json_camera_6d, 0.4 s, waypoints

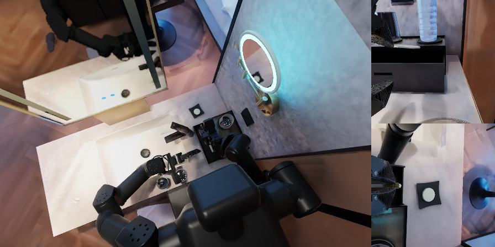R 104 26 1106, -23 -34 91, 92 -38 9, 8. L 76 171 1114, 86 -24 44, -35 35 87, 56. Camera 1207, 0 -23 -97
{"right": {"position": [0.104, 0.026, 1.106], "rotation": [-0.318, -0.861, -0.397, 0.920, -0.381, 0.090], "gripper": 0.008}, "left": {"position": [0.076, 0.171, 1.114], "rotation": [0.364, 0.906, -0.216, -0.349, 0.347, 0.871], "gripper": 0.056}}

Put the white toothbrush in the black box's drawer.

{"right": {"position": [0.103, 0.028, 1.119], "rotation": [-0.312, -0.864, -0.395, 0.922, -0.376, 0.093], "gripper": 0.000}, "left": {"position": [0.076, 0.170, 1.114], "rotation": [0.363, 0.907, -0.216, -0.350, 0.347, 0.870], "gripper": 0.056}}
